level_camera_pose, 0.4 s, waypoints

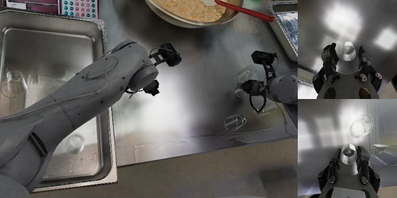R 559 671 403, -1 87 49, 100 0 2, 47. L 188 668 362, 40 87 30, 59 1 -81, 63. Camera 704, 24 88 41, 96 -26 0
R640668351499587549600500502047 L547667340540587530559501419063

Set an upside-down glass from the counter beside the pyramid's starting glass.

R631660350496587550600500508041 L543660339540586530559500419064
